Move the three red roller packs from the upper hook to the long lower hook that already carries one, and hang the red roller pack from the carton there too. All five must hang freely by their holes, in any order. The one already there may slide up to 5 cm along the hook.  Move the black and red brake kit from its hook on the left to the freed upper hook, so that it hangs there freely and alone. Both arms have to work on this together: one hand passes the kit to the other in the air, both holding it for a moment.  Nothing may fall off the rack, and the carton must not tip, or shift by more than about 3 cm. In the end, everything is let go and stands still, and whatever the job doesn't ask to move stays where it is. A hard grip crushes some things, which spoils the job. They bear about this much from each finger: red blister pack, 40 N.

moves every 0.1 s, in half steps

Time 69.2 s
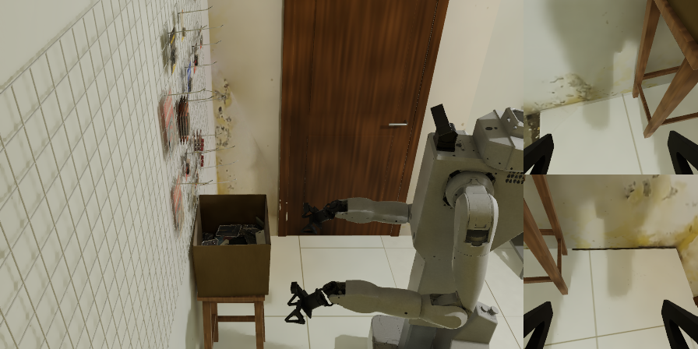C534 R552888714426563522513482597090e700852685 L527881571421561506518514597089e678852554 E500529

R503474493498496502483 L508478499502502502460 B500500497 E500501
R502444484497490507483 L513448508503506506460
R505406477496484513492 L529416504505508509460
R509388478494482513500 L537400502505508509478
R511378478494480515500 L542390500505508509493
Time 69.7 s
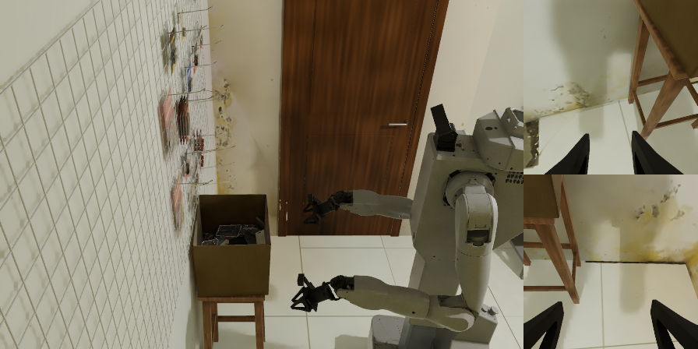C534 R553869710419558511504487599071e704851689 L532866571419557511521512597032e683852550 E500529

R510376476494480515500 L543390504508510511500
R512378472494480515500 L543388504508512511500
R512378470494482515500 L545390501506510511500
R511380464496482513500 L545388503506510511500
R510380458496482513500 L546388507508510511500
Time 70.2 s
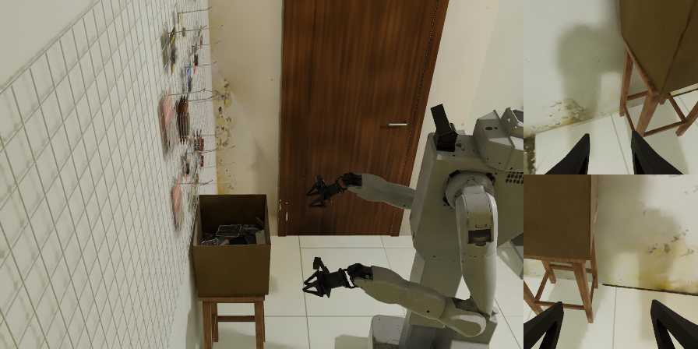C534 R557840703412548495490492599071e706850697 L543840570415549520527507596032e690850543 E500529

R507378456494484515500 L545390505507510509500
R507378454494486515500 L545390505505510509500e506490459
R506378446494488515500e471496523 L543388505506512511500e501488455
R505380443494488515500e463496520 L545388503506512511500
R505382441498488512500 L545388501506510511500
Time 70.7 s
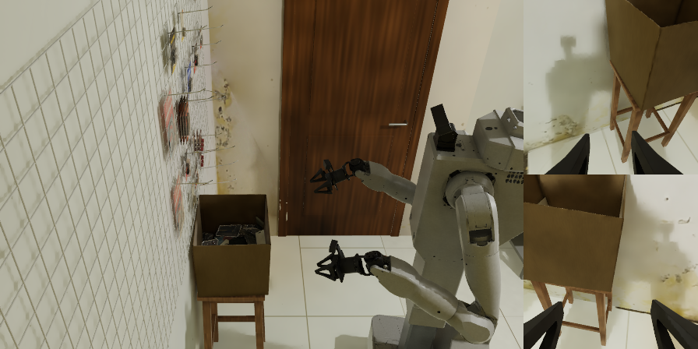C534 R559812693408537485482495598071e701848702 L553814568414541529533502594032e691846531 E500529

R504384435496490513500 L549386505504512512500e488442356
R505382426496492513500 L553376504504512512500e485436361
R507384426500492512500e440438649 L557368501504512512500e481434373
R508376422500494512500e417436632 L560366507506514513500e479434388
R508364410500496514500e394438603 L558370509504514514500e479438404
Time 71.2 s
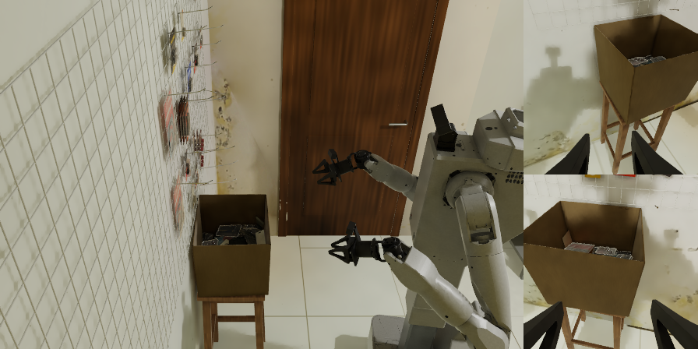C534 R560790678406529480479498598071e690842718 L564787567413532538540499592032e688834506 E500529

R510364397498494514500e375446568 L546400511502512510500
R507368400498498514500e362452537 L536426511501510508500
R505384402498500512500e366454521 L520462511503506504500e494466458
R506394408500500510500e367458506 L507486509e501460453
R507400412500500510500e371460492 L505498509
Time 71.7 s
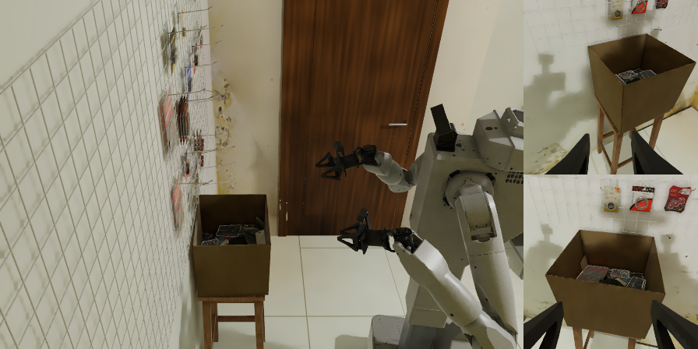C534 R560771662404523481480499598071e668834725 L569774567414528542543500590032e685825494 E500529

R505420430499500508500e396462498 L505500509
R505424430499500508500e400468479 L505498507e506458459
R504426435499500508500e411488447 L505496509e508444446
R504428435497500509500 L505502507
R506454448 L503500504
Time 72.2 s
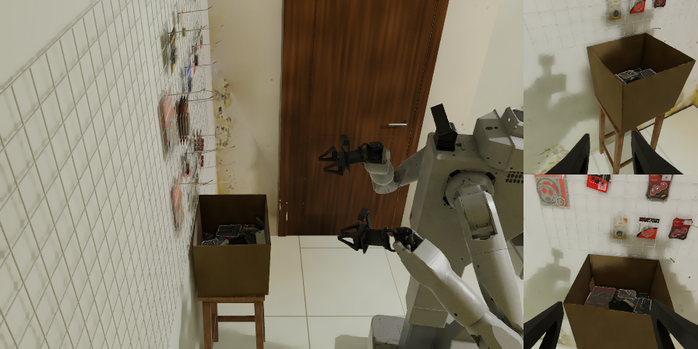C534 R560755648403515482482499598071e650830716 L569774568414528542544502590032e687816487 E500529

R506460448498500500500 L500496500e545396465
R505448451 L500494500e542378455
R503444451498500500500
R505450453498500500500
R504464471
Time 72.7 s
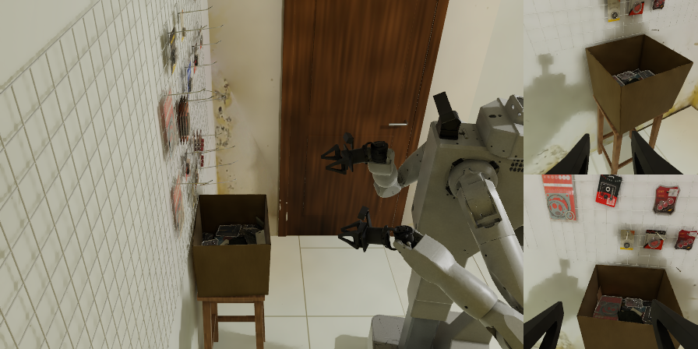C534 R561746638402512484484501599071e650825703 L569773568414528542544501590032e695800483 E500529

R504474473 L502502500
R502476475 L502508500
R503476477500500500500 L502510502e515464490
R503480477 L502506502e515458492
R503484479 L500504502
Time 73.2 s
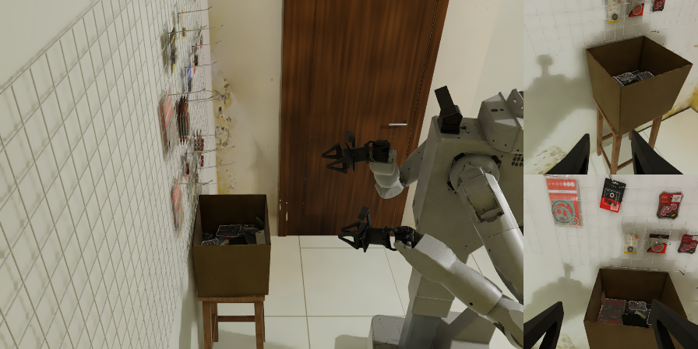C534 R561742634402512484484501599071e651821698 L570773568414528542544501590032e698792482 E500529

R503484483
R503484483502500500500 L500496502
R502484484
R503488483e500486488 Le509486505
R502490490
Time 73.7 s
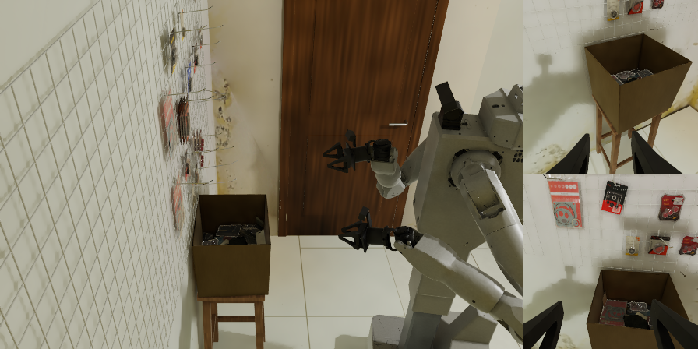C534 R561739632402511485485501599071e651819695 L570774569414528543545500589032e700788482 E500529

R503494493
R501496494
R503496493
R503496493
R503496495
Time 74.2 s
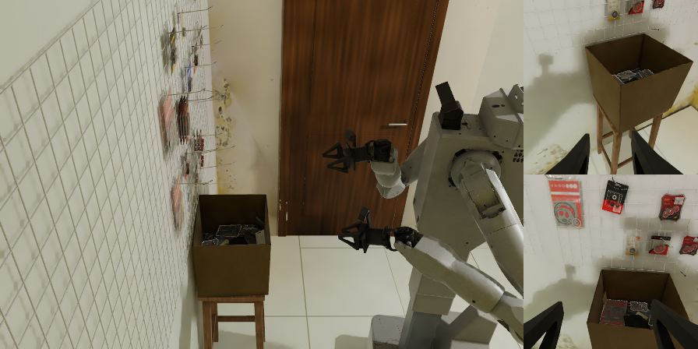C534 R561740632402512485485501599071e651819695 L570774568414528542544501590032e700788482 E500529

R502496498
R502496498 L500496500
R500496498
R500496500
R500494500
R500496500 L500496500
R500494500 L500496500
R500496500
R500496500 L500496500
R500496500 L500496500 B505498500
R500496500 L500496500 B509495499
R500496500 L500496500 B513493499
R500496500 L500496500 B516491499
R500496500 L500496500 B517490499
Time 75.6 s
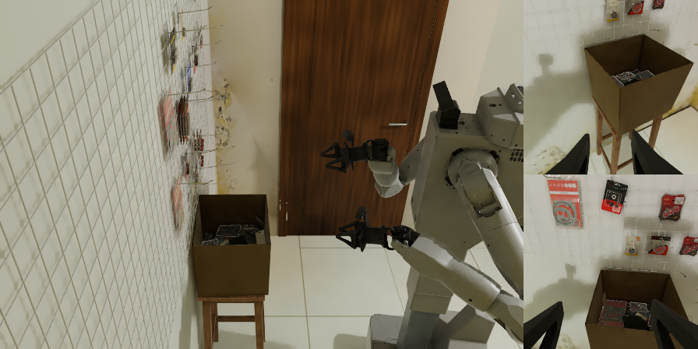C534 R559740633402512484484501599071e649819697 L567774570414528543545501590032e698788484 E500529

R500496500 L500496500 B517490499
R500496500 L500496500 B517490498
R500496500 L500496500 B517490498
R500496500 L500496500 B518490498
R500496500 L500496500 B518490499
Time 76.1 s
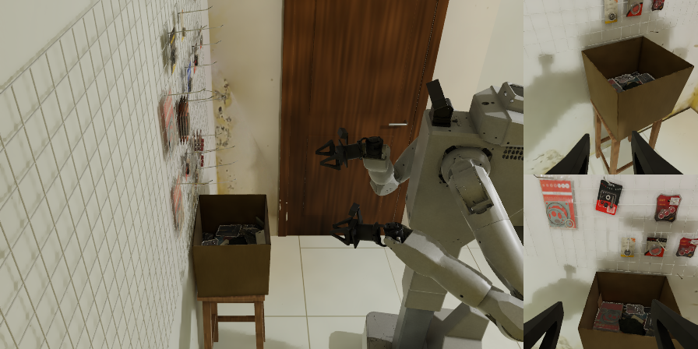C534 R554740637402512485485501599071e645819701 L562774574414528543545501589032e692788488 E500529

R500496500 L500496500 B518490499
R500496500 L500496500 B517490499
R500496500 L500496500 B517491498
R500496500 L500496500 B517491498
R500496500 L500496500 B517491498
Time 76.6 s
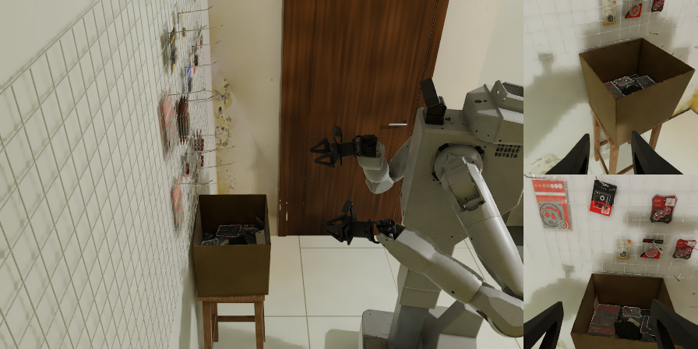C534 R550740641402512485485501599071e640819705 L557774579414528543545501589032e687788491 E500529

R500496500 L500494500 B517490498
R500496500 L500496500 B517490499
R500496500 L500496500 B518490499
R500494500 L500496500 B518490498
R500496500 L500496500 B518490498
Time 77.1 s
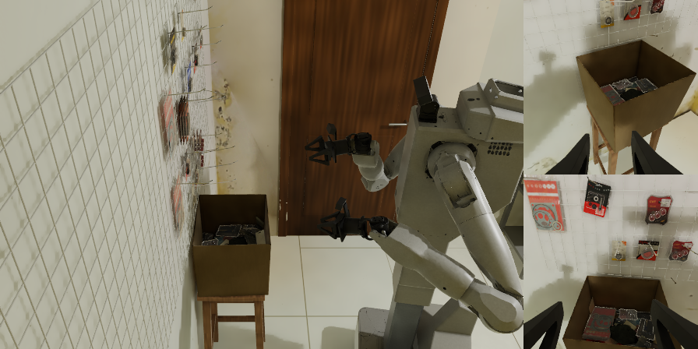C534 R545740646402512485485501599071e636819709 L552774583414528544546501589032e682788495 E500529

R500496500 L500496500 B517490498
R500496500 L500496500 B517490498
R500494500 L500496500 B517490499
R500496500 L500496500 B517490499
R500496500 L500496500 B518490499
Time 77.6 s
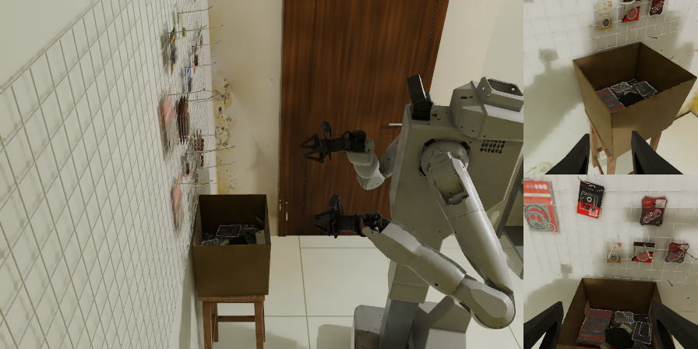C534 R540740650402512486486501599071e631819713 L548774587415528544546501589032e677788499 E500529

R500496500 L500496500 B517490498
R502494500 L500496500 B518490498
R500496500 L500496500 B517490498
R500496500 L500496500 B517490499
R500496500 L500496500 B517490499
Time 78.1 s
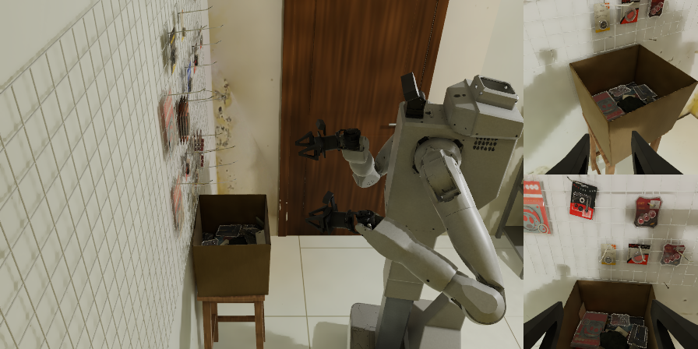C534 R536740654402512486486501599071e627819717 L543774591415528544546501589032e671788503 E500529

R500496500 L500496500 B517491499
R500496500 L500496500 B518491498
R500496500 B518491498
R500496500 L500496500 B518490498
R500494500 L500496500 B517490499
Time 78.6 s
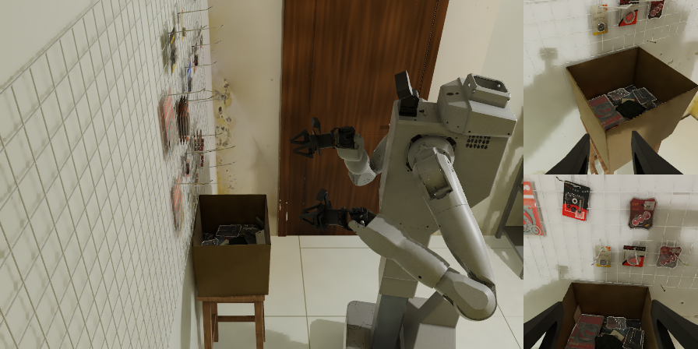C534 R531740658402512487487501599071e622819720 L538774595415528545547501589032e666788506 E500529

R500496500 L500496500 B517490499
R500496500 L500496500 B517490498
R500496500 L500496500 B517490498
R500496500 L500496500 B518490499
R500494500 L500496500 B518490499
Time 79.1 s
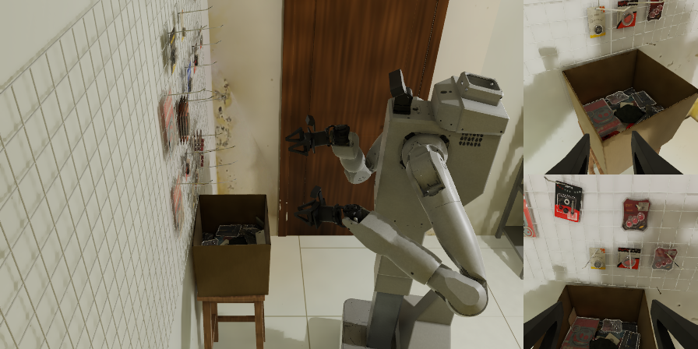C534 R526740663402512487487501599071e618819724 L533774600415528545547501588032e661788510 E500529

R500496500 L500496500 B518490498
R502494500 L500496500 B517490498
R500496500 L500496500 B517490498
R500496500 L500496500 B517490498
R500496500 L500496500 B517490499
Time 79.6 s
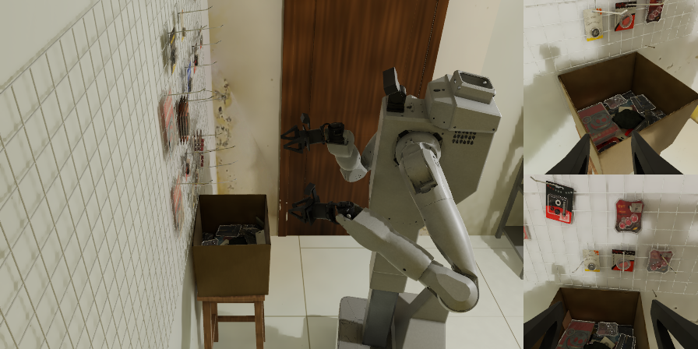C534 R522740667402512487487501599071e613819728 L528774604415528545547501588032e656788514 E500529

R500496500 L500496500 B517490499
R500496500 L500496500 B517490499
R500496500 L500496500 B517491498
R500496500 L500496500 B518491498
R500496500 L500496500 B518491498
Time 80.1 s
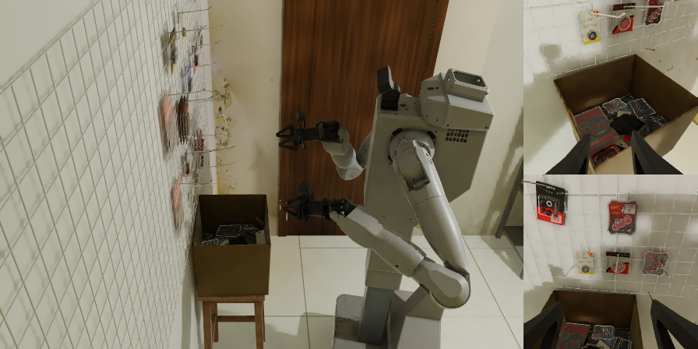C534 R517740671401512488488501599071e609819732 L523774608415528545548501588032e651788518 E500529

R500496500 L500496500 B518490499
R500496500 L500496500 B517490499
R500494500 L500496500 B517490498
R500494500 L500496500 B517490498
R500496500 L500496500 B517490499
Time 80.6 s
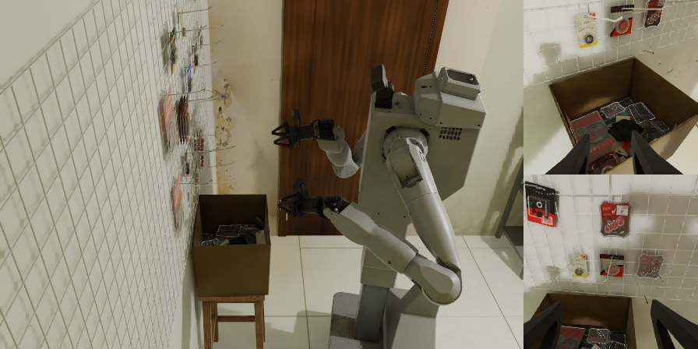C534 R512740676401512488488501599071e605819736 L518774613416528546548501588032e646788522 E500529

R500496500 L500496500 B517490499
R500496500 L500496500 B518490499
R502496500 L500496500 B518490498
R500496500 L500494500 B518490498
R500496500 L500496500 B517490498
